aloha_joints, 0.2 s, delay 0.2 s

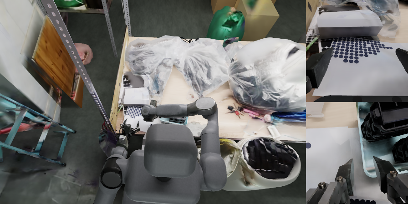R joints 28 84 -83 88 156 6 82, 490 17 68, 37 -26 -89, -14 -96 22, 31. L joints 100 -73 -31 -128 -12 11 0, 416 220 120, 95 -13 -28, -14 -99 -2, 88. Camera -125 46 1282, 52 3 -85, 7 -100 2
[1.742, -1.272, -0.544, -2.227, -0.201, 0.191, -0.001, 1.00, 0.495, 1.466, -1.440, 1.540, 2.729, 0.108, 1.430, 0.35]

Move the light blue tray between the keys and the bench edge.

[1.742, -1.272, -0.544, -2.227, -0.201, 0.191, -0.001, 1.00, 0.433, 1.460, -1.434, 1.497, 2.671, 0.084, 1.424, 0.25]
